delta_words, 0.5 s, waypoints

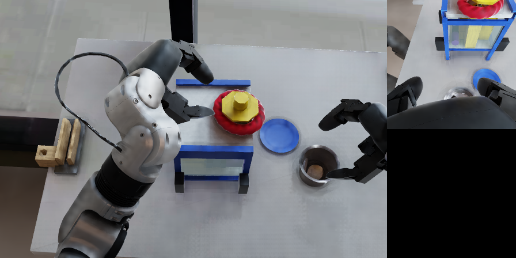R 201 640 322, -75 66 -1, 0 1 100, 70, tips -20 43 130, -22 123 124, -50 42 52. L 14 542 357, 67 74 -3, 3 2 100, 45, tips -3 48 123, 0 104 125, 41 35 57. Camera 773, -1 87 49, 100 1 0

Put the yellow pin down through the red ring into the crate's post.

R right 0 tipaway 0 open 5t500500500i500500500 L left 17 up 2 near 6 tipaway 0 open 7t500500500i500500500
